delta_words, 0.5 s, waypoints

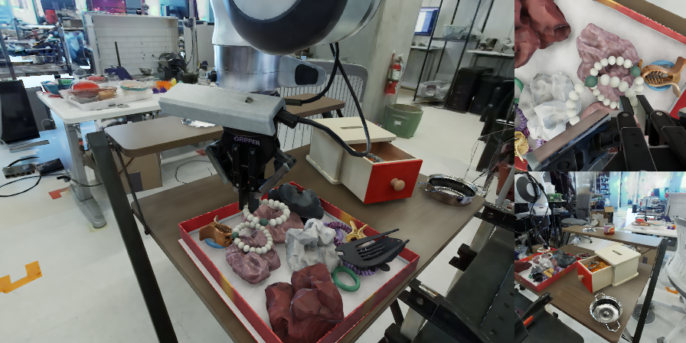R -2 246 374, 2 100 -3, -89 3 45, 12. Camera 336, 2 46 89, 100 -4 0

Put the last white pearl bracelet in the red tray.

R left 7 down 26 away 9 tipaway 2 tipleft 1 close 12
